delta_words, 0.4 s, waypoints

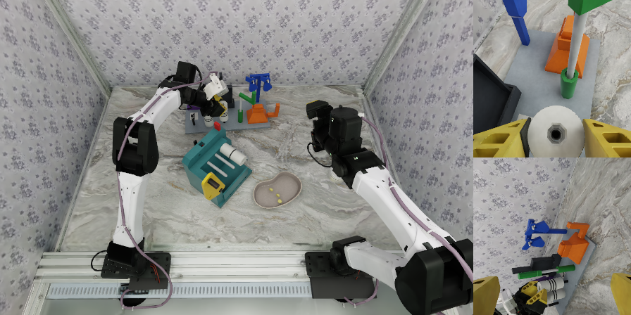R 225 611 484, -13 44 89, 30 87 -39, 80. L -61 737 658, 73 63 28, 34 3 -94, 36. Camera 855, -1 86 50, 100 1 0

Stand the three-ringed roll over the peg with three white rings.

R right 0 tipaway 0 open 1 L down 24 away 2 tipnear 2 tipleft 1 close 36
